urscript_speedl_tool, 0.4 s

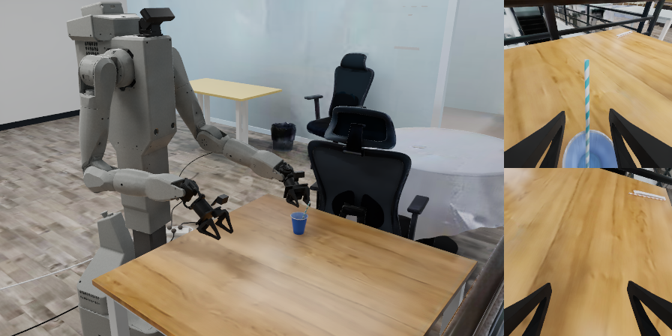R -100 774 1439, 66 60 -45, -45 -16 -88, 89. L 212 780 1703, 29 31 -90, -95 -1 -31, 49. Base. Camera 922, 0 34 94, 100 0 0

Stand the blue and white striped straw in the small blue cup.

speedl(in_tool([0.000, 0.000, 0.000, 0.00, 0.00, 0.00]), a=5) # right
rq_move(3) # right
speedl(in_tool([0.036, 0.015, -0.009, -0.01, 0.04, 0.03]), a=5) # left
rq_move(112) # left
set_base([0.000, 0.000, 0.000])
